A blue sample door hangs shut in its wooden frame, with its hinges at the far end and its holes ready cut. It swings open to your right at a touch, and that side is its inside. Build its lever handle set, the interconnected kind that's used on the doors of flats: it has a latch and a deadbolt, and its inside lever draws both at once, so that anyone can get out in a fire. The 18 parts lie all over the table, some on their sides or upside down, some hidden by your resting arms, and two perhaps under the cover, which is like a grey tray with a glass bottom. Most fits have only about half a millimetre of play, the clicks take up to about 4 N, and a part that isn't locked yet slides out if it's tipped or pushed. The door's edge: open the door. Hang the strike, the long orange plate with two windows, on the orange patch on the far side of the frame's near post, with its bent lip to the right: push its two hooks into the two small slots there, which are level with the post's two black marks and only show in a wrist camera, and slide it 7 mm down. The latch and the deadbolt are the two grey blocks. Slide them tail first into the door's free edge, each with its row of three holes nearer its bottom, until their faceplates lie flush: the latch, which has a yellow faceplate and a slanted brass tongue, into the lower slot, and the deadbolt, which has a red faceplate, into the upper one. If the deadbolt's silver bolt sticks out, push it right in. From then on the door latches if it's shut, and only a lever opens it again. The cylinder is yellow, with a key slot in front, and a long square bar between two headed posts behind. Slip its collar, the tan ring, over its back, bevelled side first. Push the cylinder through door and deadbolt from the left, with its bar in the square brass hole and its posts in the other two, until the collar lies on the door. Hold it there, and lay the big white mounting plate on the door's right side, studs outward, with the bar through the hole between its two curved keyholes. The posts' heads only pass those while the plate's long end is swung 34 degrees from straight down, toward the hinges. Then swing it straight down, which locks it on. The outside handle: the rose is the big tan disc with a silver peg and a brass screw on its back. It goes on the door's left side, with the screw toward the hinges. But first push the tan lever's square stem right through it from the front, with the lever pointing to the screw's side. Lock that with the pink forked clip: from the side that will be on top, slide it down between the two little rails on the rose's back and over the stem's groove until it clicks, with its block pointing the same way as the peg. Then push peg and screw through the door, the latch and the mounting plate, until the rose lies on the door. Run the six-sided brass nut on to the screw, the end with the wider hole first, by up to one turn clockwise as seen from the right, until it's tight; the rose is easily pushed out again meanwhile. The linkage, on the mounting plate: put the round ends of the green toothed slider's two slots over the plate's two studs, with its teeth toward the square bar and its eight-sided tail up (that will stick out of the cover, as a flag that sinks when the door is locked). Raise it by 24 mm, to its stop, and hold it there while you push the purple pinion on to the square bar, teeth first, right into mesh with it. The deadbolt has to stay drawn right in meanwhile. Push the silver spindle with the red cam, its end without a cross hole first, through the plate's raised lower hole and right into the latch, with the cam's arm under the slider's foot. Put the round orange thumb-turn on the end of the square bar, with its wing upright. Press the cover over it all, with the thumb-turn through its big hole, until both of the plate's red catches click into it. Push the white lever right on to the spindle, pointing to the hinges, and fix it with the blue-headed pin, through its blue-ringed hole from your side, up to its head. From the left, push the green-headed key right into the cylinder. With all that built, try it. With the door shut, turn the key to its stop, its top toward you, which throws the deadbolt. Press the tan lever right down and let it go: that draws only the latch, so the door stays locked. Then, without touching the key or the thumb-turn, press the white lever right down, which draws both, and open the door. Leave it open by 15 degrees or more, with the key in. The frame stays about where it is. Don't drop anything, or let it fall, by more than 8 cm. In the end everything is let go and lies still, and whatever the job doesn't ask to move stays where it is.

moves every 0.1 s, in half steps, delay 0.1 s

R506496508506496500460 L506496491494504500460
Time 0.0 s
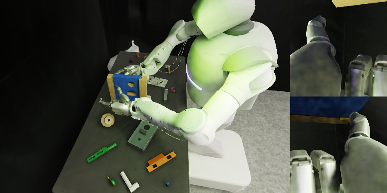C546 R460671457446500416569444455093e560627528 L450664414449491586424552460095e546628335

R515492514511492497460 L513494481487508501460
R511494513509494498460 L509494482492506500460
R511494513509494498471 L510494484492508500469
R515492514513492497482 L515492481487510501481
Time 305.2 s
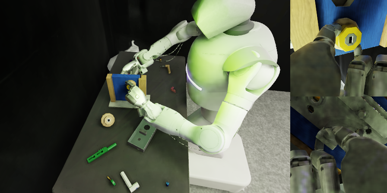C546 R469675448489556418596485478008e562629529 L477666428457540581430429497042e566647335

R505504497500498494494 L503500503
R505504497500498494494 L503500503
R505504497 L503500503
R505504497499500496494 L503500503
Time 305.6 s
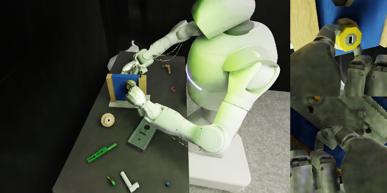C546 R469676448492556418596482478008e562628529 L477666428457540581429429497042e566647335

R505504497 L503500503
R505504497 L501500502
R505504497 L503500503
R505504497 L503500503
R505504497 L503500503
R505504497 L503500503
R505504497 L501500502
R505504497 L503500503
R505504497 L503500503
R505504497 L503500503
R505504497 L503500503
R505504497 L501500502
R505504497 L501500502
R502502499 L503500503
L503500503
R502502499500500500494 L503500503
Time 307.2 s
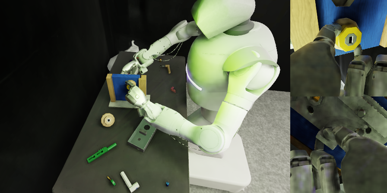C546 R469676448492556418596481478008e562628529 L477666428457540581429429497042e566647335

R501500498 L503500503
L501500502
L501500502
L503500503
L503500503
L503500503
L503500503
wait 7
R501502498499500502516 L501500502500500500519
R501502498499500502516 L501500502500500500519
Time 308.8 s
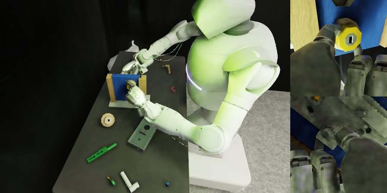C546 R469676448492556418596481478008e562628529 L477666429457540581429429497042e566647335

R501500498500500500512 L503500503500502500517
hold
hold
hold
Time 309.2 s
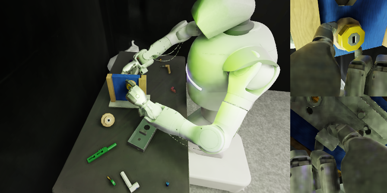C546 R470676448492556417596481478020e562628529 L478666429458540582430429498056e566647335

hold
R500498506 L502498492
R501494511 L506494485
R501494513 L507492483
R501494511 L506494485
R500494508 L505496489
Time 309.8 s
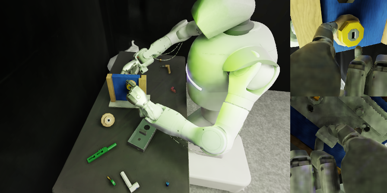C546 R470675449492556418596481478020e563628530 L479665427458540581429429498056e567646332

R500494508 L505496489
R501492511 L505494489
R501492511 L505494489
R499492510 L504496491
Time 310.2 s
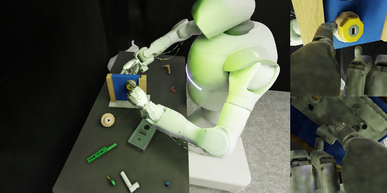C546 R470674451492556418596481478020e564627531 L481664425458540581429429498056e568645330

R500492508 L502498492
R500494508 L502496492
R498494506 L504496493
R498494506 L504498493
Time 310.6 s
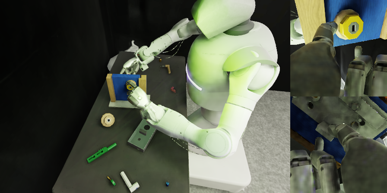C546 R470673453492556418596481478020e564626532 L481663423458540581429429498056e569644329

R501496504 L502498494
R500496506 L501498496
R500496506
R500496506
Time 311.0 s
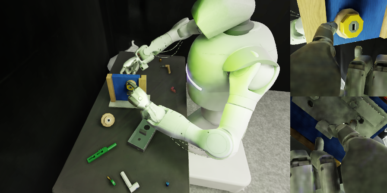C546 R470672454492556418596481478020e565626533 L482663422458540581429429498056e570644328

R500496506
R500496506
R500496506
R500496506
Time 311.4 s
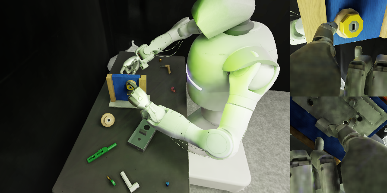C546 R471671455492556418596481478020e565625533 L482663422458540581429429498056e570643328

R500496506
R501498504
hold
hold
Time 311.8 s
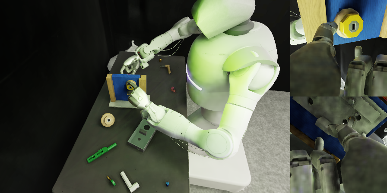C546 R471670456492556418596481478020e566625534 L482663422458540581429429498056e570643328

hold
R500492508498500499509 L503496490498498499536
R501486519498500499509 L508492479498498499536
R502484523500502500505 L509494475499498498518
R501488519 L507496481
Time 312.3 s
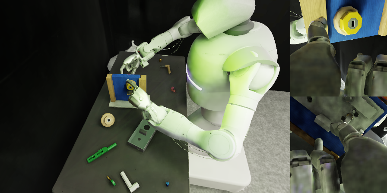C546 R471669458492555417596481478027e567624535 L482662420457540581429429498089e571642326

R498484514496502499500 L499502487499496496500
R496478514490504497500 L492508492500494494500
R498476516490506497500 L490510491500492492500
R498478516492506498500 L488512491498492491500
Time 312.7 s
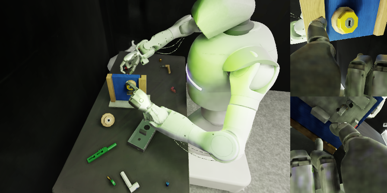C546 R471664462490552415595479477028e569622537 L482662417456542579427432495090e572641324

R496478515490506499500 L490510491498492491500
R497484512492504500500 L491508494500494494500
R499484512494504498500 L493508494500494494500
R498478514492506498500 L490510491498494491500
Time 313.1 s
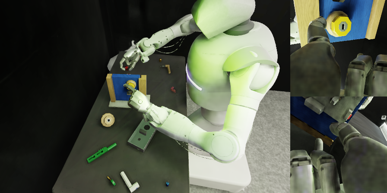C546 R470660465488546412594477475028e571621538 L480664415454545576423436491090e572641324

R498478516490506497500 L490510491498494491500
R496478515490506497500 L488510491498492491500
R496478515490506497500 L490510491498492491500
R498478516490506497500 L489510493498492491500
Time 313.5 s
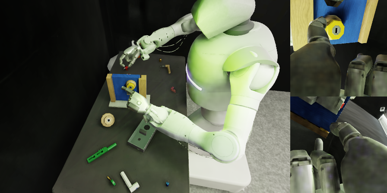C546 R469655468485540410592473472028e572620540 L478666413453549573420441488090e572641324

R499486510494504498500 L491506494500494494500
R497484510494504498500 L493506494500494494500
R496480514490504497500 L491510494500494492500
R496478515490506497500 L489510493500494492500
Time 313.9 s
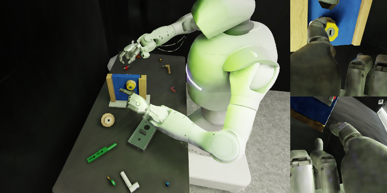C546 R469651470482535408591470471028e574619541 L476668411452552571418446484090e572641324

R498478516490506497500 L488510491498492491500
R498478516490506497500 L488510491498492491500
R496478515490506497500 L489510493498492491500
R497484510494504498500 L493506496500494494500
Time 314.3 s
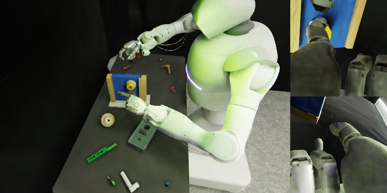C546 R468646473479528406589466470028e576618542 L474670409452556567415451479090e572641324

R497484510494504498500 L493506494500494494500
R496480514492506498500e510506503 L489508493500494494500
R498478516490506497500e512506503 L487508493498494491500
R498480516490506497500 L488510491498492491500
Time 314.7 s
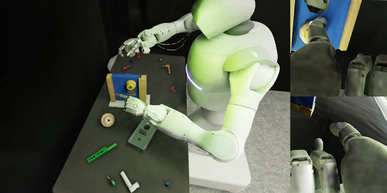C546 R468641476476523406588464469028e577618543 L472672408451559565414456476090e571641324

R496478515490506497500 L490510491500492492500
R496478515490506497500 L489510493498492491500
R499486510494504498500 L491506496500494494500
R499486510494504498500 L493506494500494494500
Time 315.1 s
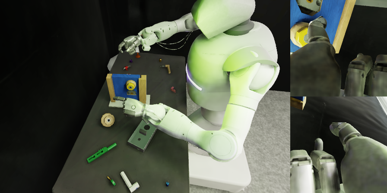C546 R467637479473517405586460468028e579618544 L469674406451562562413461471091e571642325

R496480514492506498500 L490510491498494493500
R496476515490506497500 L487510493498494491500
R496478515490506497500 L487510493500492492500
R496478515490506497500 L489508493500492492500
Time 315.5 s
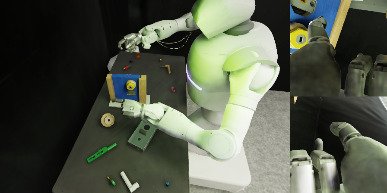C546 R467633481470512405584457468028e580617545 L468675404452565559412465467091e570642326

R498478516490506497500 L490510491498492491500
R499486512494504498500 L491506494500494494500
R497486512494504498500 L493506496500494494500
R496480514490506497500 L489508493498494493500
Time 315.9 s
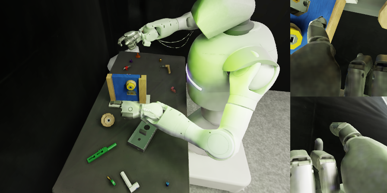C546 R466628484466506406582454467028e582616545 L465677403453568556412470462091e569642327

R496478514490506497500 L488510491498492491500
R496478514490506497500 L488510491498492491500e501512513
R498476516490506497500 L489510493500492492500e502514515
R498478516491506496500 L491512494500492492500
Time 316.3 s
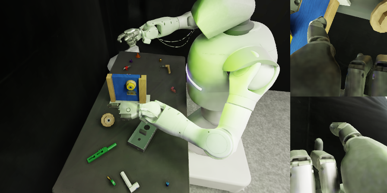C546 R465623487462500407580450468028e583615546 L463679401454571552413475457091e568644329

R497486512495504497500 L493506496500496494500
R497484510494504498500 L491506494500496494500
R496478514492504498500 L490510491498492491500
R496478515490506497500 L489510493498492491500e501514519
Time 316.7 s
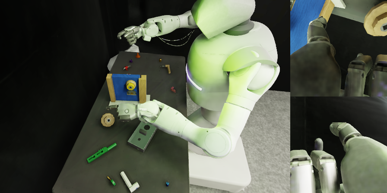C546 R465619489460496409578447468028e584614547 L461681399455574551414479454091e568644330

R496478515490506497500 L489508493498492491500e503518519
R498478514490506497500 L489512493498492491500
R498476516490506497500 L489510493500492492500
R497484512494504498500 L493506494500496494500
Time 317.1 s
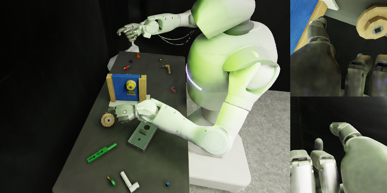C546 R464614493455489411576443469028e585613547 L459683397457578546416485448091e567647334

R497486510494504498500e504506499 L491506494500494494500
R497480512492506498500 L488510491498492491500e500516523
R496482514490506497500 L487510493498492491500e501518527
R496482514490504497500 L491512494500492492500
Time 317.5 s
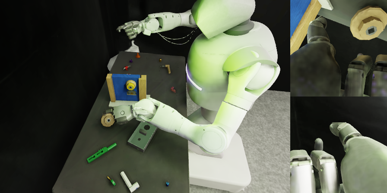C546 R464610495453486413574441469028e585613547 L457684395459580544418488445091e566648336

R497484512492504498500 L489508493500494492500
R499484510494504498500 L491508494498494493500
R500486508496504499500 L493506496499494496500e511526538
R498490508496504499500 L494510498500494492500
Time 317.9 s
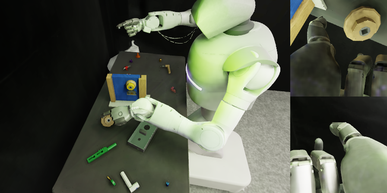C546 R463606497450481416573438471028e586612548 L454686394461582541420492440091e566651341

R498490508494502498500 L491508496500494494500
R498490508 L493508496500496494500
R498490506496502499500 L493508494500496494500
R498492506 L495506497500494494500e504516540
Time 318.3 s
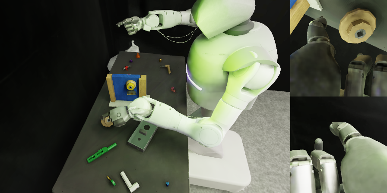C546 R463604499448479417572437471028e586612548 L453688392463584540422496437091e567655348

R498494506498502499500 L497506497499496496500e504516540
R499494504497502497500 L496508499499496496500
R499494504 L494506498
R499494504498502499500 L494502498499498496500
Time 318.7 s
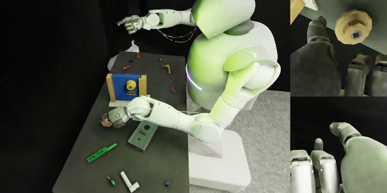C546 R463602500447477418571435472028e586611548 L452690391465586538425499434091e568657355

R499496504 L497502497e504510532
L496502499501498498500e504510532
L498506501501496496500
L496504499
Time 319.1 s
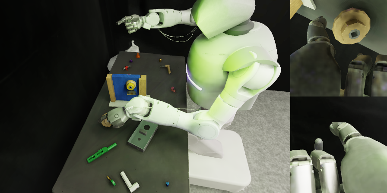C546 R463601500446477419570435472028e586611548 L451690391466586537426500433091e568658359

L495504497499498496500
L495504497499496496500e496502522
L497504497e498504524
L498506501499498496500
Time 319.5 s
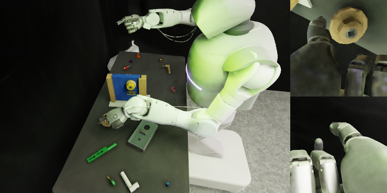C546 R463601500446477419570435472028e586611548 L450691390468588536428502431091e566658362

L497504497
hold
hold
hold
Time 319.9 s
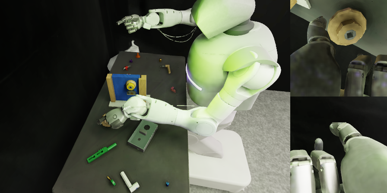C546 R463601500446477419570435472028e586611548 L449692389469588535429503430091e566658363

hold
L495510505
L491522510500498500500
L494514509
L494514507
L492520508
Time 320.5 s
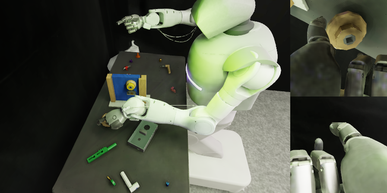C546 R463601500446477419570435472028e586611548 L448695390469588535429503429091e565658365

L494514509
L494512509
L494516509500498500500
L494514509
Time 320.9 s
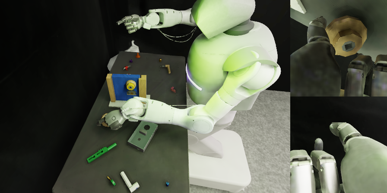C546 R463601500446477419570435472028e586611548 L447699392469588535429503429091e563657366

L497506505502500501460
L499500502502500501460
L500500500500500500460
L500500500500500500460
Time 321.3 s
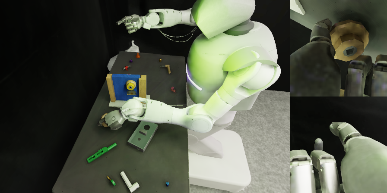C546 R463601500446477419570435472028e586611548 L446700393469588535430503429075e562657367

L500500500500500500460
L500488500
L500478500
L500472500
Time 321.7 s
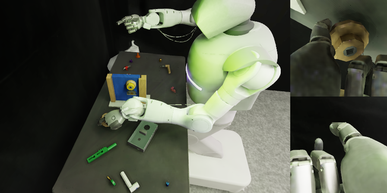C546 R463602500446477419570435472028e586611548 L446698393469588535430503429075e562657367

L500472500e498498491
L500474500e501500498
L500474500
L499474502
